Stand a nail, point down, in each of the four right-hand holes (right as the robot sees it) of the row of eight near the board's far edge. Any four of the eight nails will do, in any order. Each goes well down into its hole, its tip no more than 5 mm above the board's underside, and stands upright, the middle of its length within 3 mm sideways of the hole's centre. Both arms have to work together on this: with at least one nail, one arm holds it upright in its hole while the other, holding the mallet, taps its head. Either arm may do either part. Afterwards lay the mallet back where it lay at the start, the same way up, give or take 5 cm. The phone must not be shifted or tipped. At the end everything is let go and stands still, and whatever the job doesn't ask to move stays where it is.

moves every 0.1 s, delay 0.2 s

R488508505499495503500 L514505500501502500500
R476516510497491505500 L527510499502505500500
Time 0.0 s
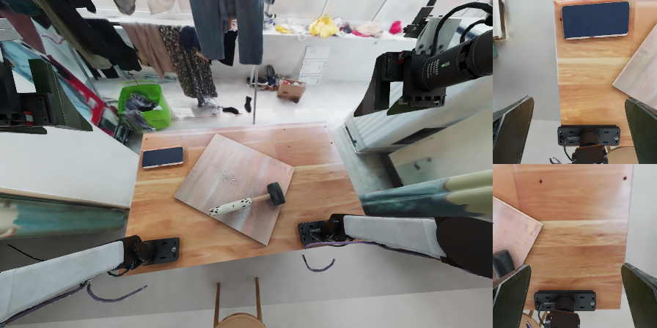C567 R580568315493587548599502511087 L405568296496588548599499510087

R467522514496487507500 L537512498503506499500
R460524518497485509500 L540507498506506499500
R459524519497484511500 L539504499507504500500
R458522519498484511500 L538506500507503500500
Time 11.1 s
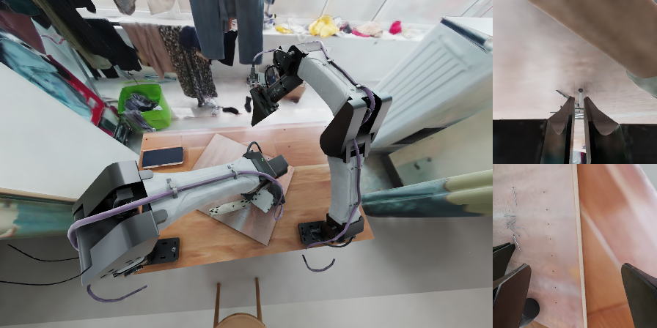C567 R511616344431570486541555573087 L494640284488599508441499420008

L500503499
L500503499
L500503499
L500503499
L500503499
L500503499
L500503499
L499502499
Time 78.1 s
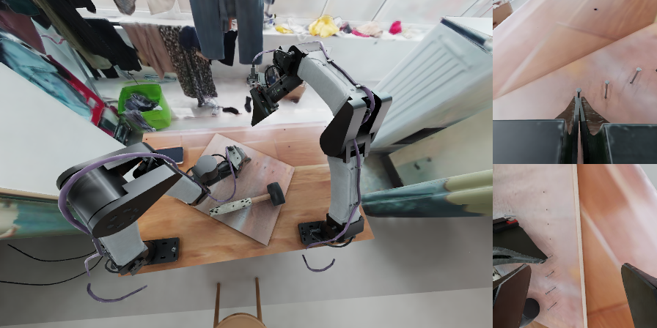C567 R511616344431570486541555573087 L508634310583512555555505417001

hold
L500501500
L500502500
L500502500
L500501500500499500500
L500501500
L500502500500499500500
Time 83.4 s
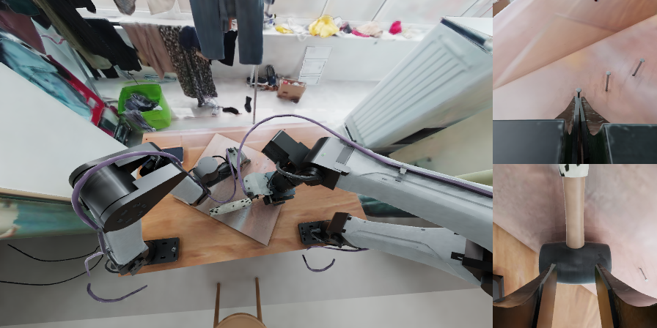C567 R524625272465592484471506595036 L508637309582513555555504417001

R496505501506499501500
R497504501506500501500
R497501503505501502500
R498500504505501502500
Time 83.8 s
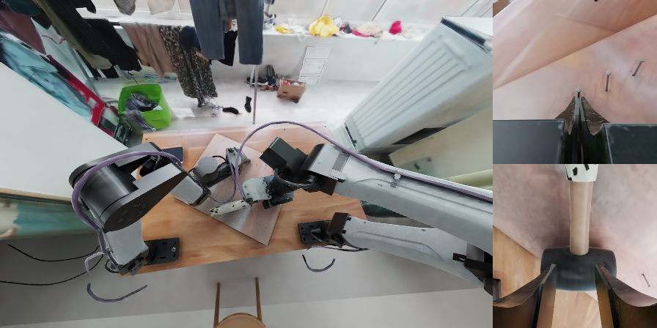C567 R523627271466593484468504595036 L508637309582513555555504417001

R498498505505501502500
R498498505505501501500
R498498504504501501500
R498498504504501501500
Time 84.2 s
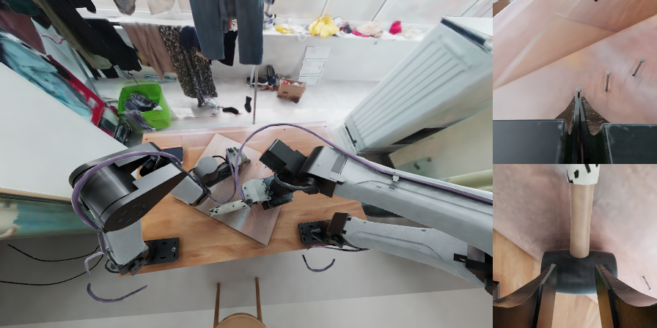C567 R523627271466593485468503595036 L508637309582513555555504417001

R499498503504501501500
R499499502
hold
hold
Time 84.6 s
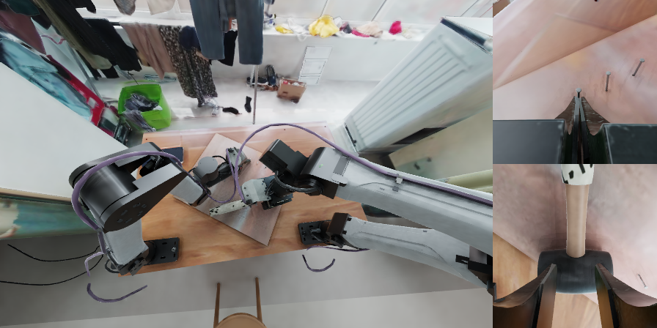C567 R523626271465593489469500595036 L508637309582513555555504417001

hold
hold
hold
R496509497499496500500
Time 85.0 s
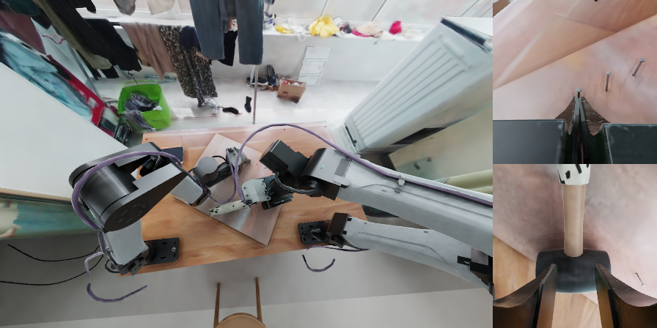C567 R523626272465593490469499595036 L508637309582513555555504417001

R492516495499493500500
R490520493499492500500
R489521495499493500500
R490517498500495501500
R490514500500496501500
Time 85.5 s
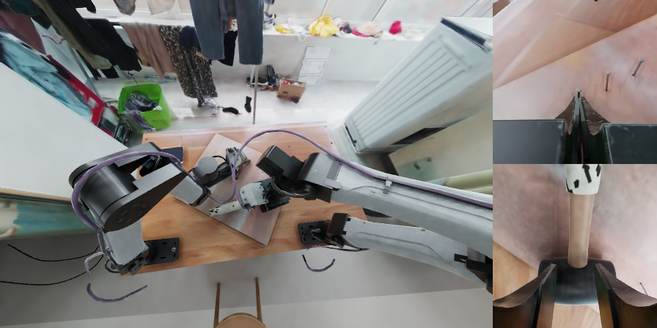C567 R521630270466593488466500594036 L508637309582513555555504417001

R492512500500497501500
R493510500
R495511499
R495511499
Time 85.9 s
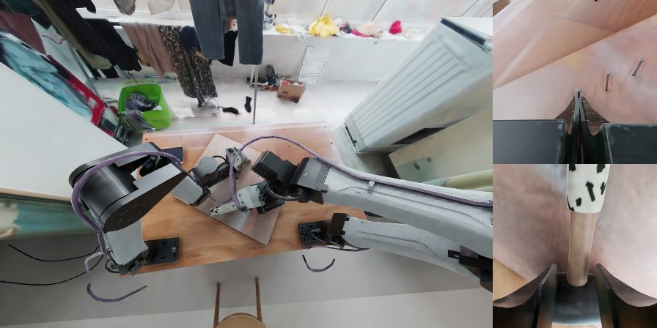C567 R519634270465593488464499593036 L508637309582513555555504417001

R496513498
R497510499
R498507499
R498505500
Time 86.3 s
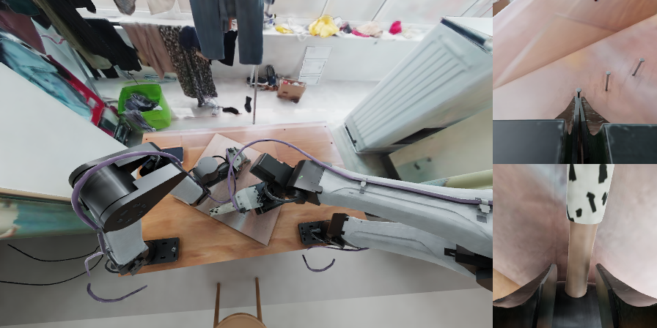C567 R518636269465593488462498593036 L508637309582513555555504417001

R499504499
R500505499
R501505499
R500504499
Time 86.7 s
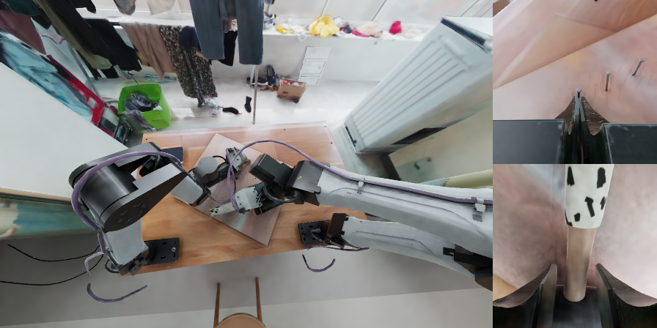C567 R518637270464593488462498593036 L508637309582513555555504417001

R500502499
hold
hold
hold
